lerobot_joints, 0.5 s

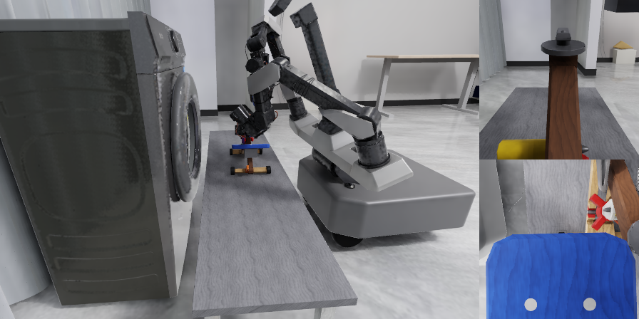R joints 54 91 -68 62 -23 -32, 193 -199 569, -2 -18 -98, 100 -7 -1, 73. L joints -44 133 -58 -53 -40 40, 270 -99 446, -5 -95 -31, -100 6 0, 32. Camera 451 1023 770, -12 -92 -37, -99 13 -1
{"right_j1.pos": 54.5, "right_j2.pos": 91.3, "right_j3.pos": -68.2, "right_j4.pos": 61.6, "right_j5.pos": -23.2, "right_j6.pos": -31.8, "right_grip.pos": 83, "left_j1.pos": -44.1, "left_j2.pos": 133.2, "left_j3.pos": -57.9, "left_j4.pos": -53.5, "left_j5.pos": -40.3, "left_j6.pos": 39.6, "left_grip.pos": 36}

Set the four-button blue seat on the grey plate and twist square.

{"right_j1.pos": 52.6, "right_j2.pos": 95.9, "right_j3.pos": -75.1, "right_j4.pos": 63.1, "right_j5.pos": -23.0, "right_j6.pos": -33.7, "right_grip.pos": 37, "left_j1.pos": -44.1, "left_j2.pos": 133.2, "left_j3.pos": -58.1, "left_j4.pos": -53.3, "left_j5.pos": -40.4, "left_j6.pos": 39.6, "left_grip.pos": 0}
